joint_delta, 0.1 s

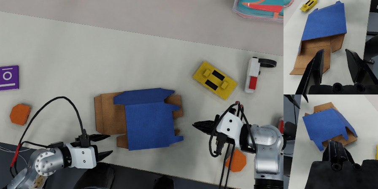R joints -33 -64 24 10 40 3 82, 271 -126 109, 2 86 -51, 100 -4 -2, 0. L joints 30 43 0 -55 3 17 -39, 164 82 65, 51 -69 -50, -86 -40 -33, 35. Camera 115 -26 899, 24 7 -97, 28 -96 0

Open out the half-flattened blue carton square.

R502495502498504499495500 L493506482490512513496499
